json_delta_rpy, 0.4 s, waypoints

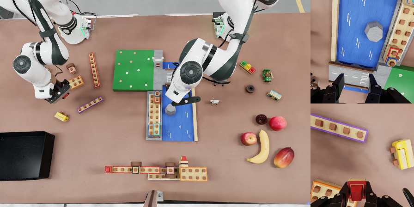R 459 -493 85, -3 -2 -100, 75 -67 -1, 31. L 478 138 202, -28 1 -96, 16 -99 -6, 48. Camera 855 34 1047, -33 -1 -94, 0 100 -2

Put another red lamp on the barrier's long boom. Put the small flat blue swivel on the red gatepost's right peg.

{"right": {"position": {"x": -78.6, "y": 127.5, "z": 16.3}, "rotation": {"roll": 1.3, "pitch": -2.1, "yaw": -26.6}, "grip": 0.00}, "left": {"position": {"x": -7.1, "y": 147.9, "z": 70.8}, "rotation": {"roll": 4.6, "pitch": -0.8, "yaw": 16.3}}}
